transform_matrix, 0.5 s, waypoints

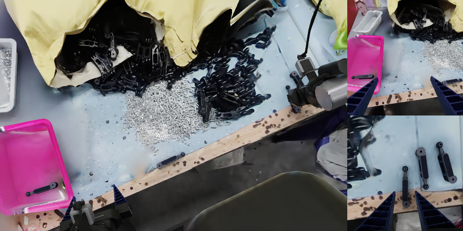R 265 -446 56, 26 -3 -97, -14 -99 0, 40. L 244 223 222, 81 -11 -57, -14 -99 -1, 103. Camera 185 28 1095, 18 -8 -98, -42 -91 0
right matrix: 0.957 -0.138 0.256 0.265 -0.133 -0.990 -0.033 -0.446 0.258 -0.002 -0.966 0.056; gripper: 0.040
left matrix: 0.566 -0.143 0.812 0.244 -0.089 -0.990 -0.112 0.223 0.820 -0.009 -0.573 0.222; gripper: 0.103

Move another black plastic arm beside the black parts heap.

right matrix: 0.954 -0.160 0.252 0.266 -0.156 -0.987 -0.038 -0.447 0.255 -0.003 -0.967 0.022; gripper: 0.024
